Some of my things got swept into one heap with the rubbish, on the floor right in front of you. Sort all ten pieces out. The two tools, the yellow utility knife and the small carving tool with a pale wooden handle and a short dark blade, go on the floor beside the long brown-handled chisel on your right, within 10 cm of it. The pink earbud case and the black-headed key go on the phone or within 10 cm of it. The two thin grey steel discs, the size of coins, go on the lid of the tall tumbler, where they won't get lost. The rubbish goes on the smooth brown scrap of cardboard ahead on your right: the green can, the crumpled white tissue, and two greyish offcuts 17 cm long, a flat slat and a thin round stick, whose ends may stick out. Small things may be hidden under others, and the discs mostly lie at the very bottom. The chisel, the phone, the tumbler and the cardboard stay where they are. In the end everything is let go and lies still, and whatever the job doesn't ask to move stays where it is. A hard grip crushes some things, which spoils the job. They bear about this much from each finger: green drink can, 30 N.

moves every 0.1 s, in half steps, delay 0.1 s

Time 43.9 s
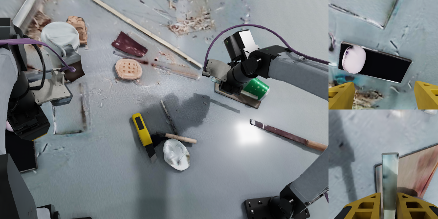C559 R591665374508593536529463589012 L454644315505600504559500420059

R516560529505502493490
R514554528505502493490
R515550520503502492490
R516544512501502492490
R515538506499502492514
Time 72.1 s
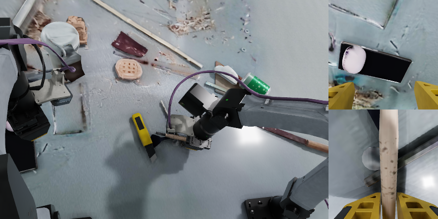C559 R560676324491599504515497599011 L454644315505600504559500420059

R495510495494496503491
R495510495494496503491
R495510495494496503491
R495490493494496503491
R497470494494496501491
R497436495494496501491
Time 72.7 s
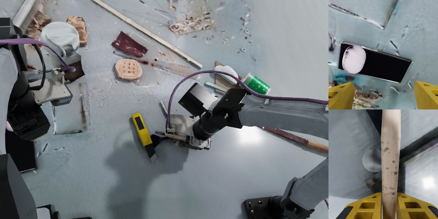C559 R560676324490599504515498599010 L454644315505600504559500420059

R494402497495496503491
R494392499497496504491
R501396494497496504491
R508428489496496501491
R510456487494496499491
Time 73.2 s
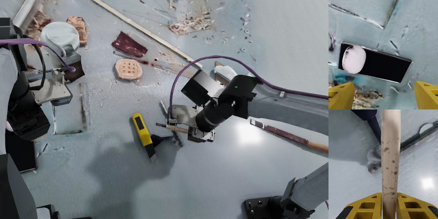C559 R558663325489599504514497599010 L454644315505600504559500420059

R510470487494496501491
R503472492
R499472496497498506491
R499470496499498506491
R498470498499498506491
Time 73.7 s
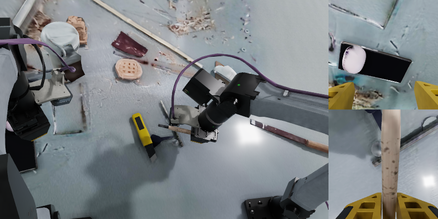C559 R559663324491600502514499599011 L454644315505600504559500420059

R498470498
R498472498
R498472498
R496470497499498506490
R496470497499498506490
R498470498499498506490
R498472498499498506490
R496470497499498506490
R496470497499498506490
R496470497499498506490
R496470497499498506490
R496470497499498506490
R496474497499498506490
R498480500
R500492500
hold
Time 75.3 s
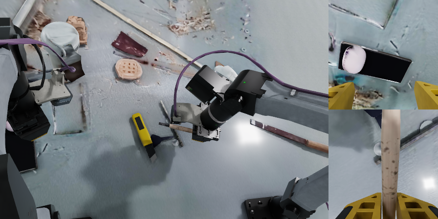C559 R559659324489599502513499599011 L454644315505600504559500420060

hold
hold
R529498508
R558498516
R606498525501500496490
R638504523499496494490
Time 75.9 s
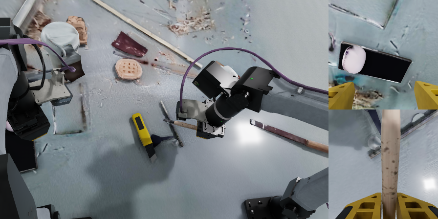C559 R566657328487599503516499599011 L454644315505600504559500420060

R656508524495494491490
R662512523495490489490
R663512521493486489490
R661514516493484491490
R661514516493482491490
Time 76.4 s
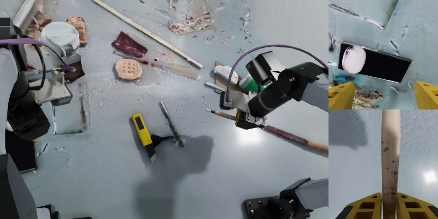C559 R600656337491599504521498598011 L454644315505600504559500420059

R660514514493480491490
R658514514491478491490
R655512517491478491490
R654512525491478491490
R655514532489480490490
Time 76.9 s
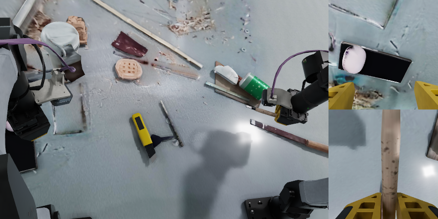C559 R634655344494600505521496598011 L454644315505600504559500420059

R654518527487480490490
R650520525487482490490
R613550512487484492490
R578576503487484494490
R539600495486486496490
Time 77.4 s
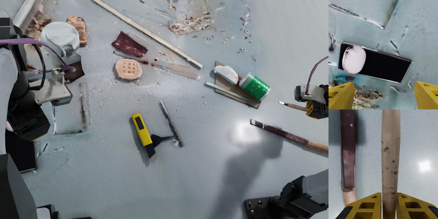C559 R661657350497600504518496598011 L454644315505600504559500420060

R518612499490490497490
R509602495491494495490
R509586495493496495490
R510568499495498493490
R508562497495498495490
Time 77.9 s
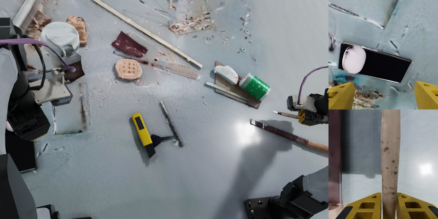C559 R662670351496600504514497599011 L454644315505600504559500420059

R505554491490498497490
R504548486490498497490
R502542484488500496516
R502538482488500496516
R500538482488500498513
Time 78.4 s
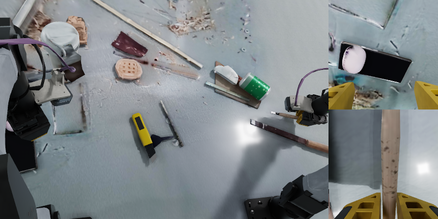C559 R663672352497600505513496599024 L454644315505600504559500420060

R500538482488500498500
R500538482488500498500
R500538482488500498500
R500516482488500498500
R501494480488500498500
R489448478488502498500
R475406478488506496500
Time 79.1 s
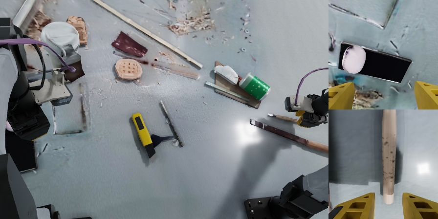C559 R663670352496600504513497599024 L454644315505600504559500420060

R421414471490518497523
R368442460488530496523
R328482446484540502512
R323510437479552503500
R335516439482560500500
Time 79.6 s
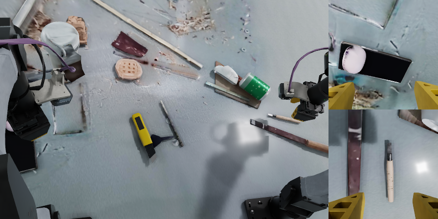C559 R638656350497600506521495598047 L454644315505600504559500420060

R340514445486564498500
R343510450489566494500
R347510453491568495500
R349510455491570493500
R350508461493570493500
